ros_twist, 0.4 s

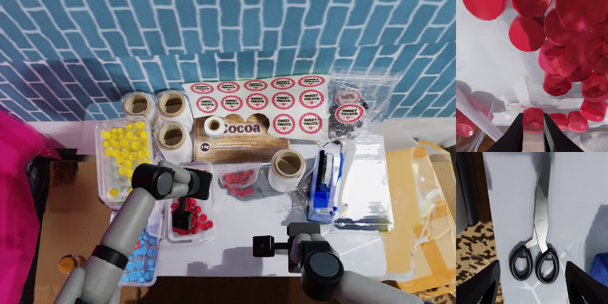R 375 -126 76, 0 0 -100, 100 -1 0, 53. L 552 111 35, 27 -21 -94, 24 96 -14, 16. Camera 280 5 978, 35 4 -93, 0 -100 -4

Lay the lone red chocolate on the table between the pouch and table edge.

right_twist: {linear: {x: 0.000, y: 0.000, z: 0.000}, angular: {x: 0.00, y: 0.00, z: 0.00}}
right_gripper: {position: 0.054}
left_twist: {linear: {x: 0.004, y: 0.000, z: 0.045}, angular: {x: 0.00, y: -0.01, z: 0.00}}
left_gripper: {position: 0.011}
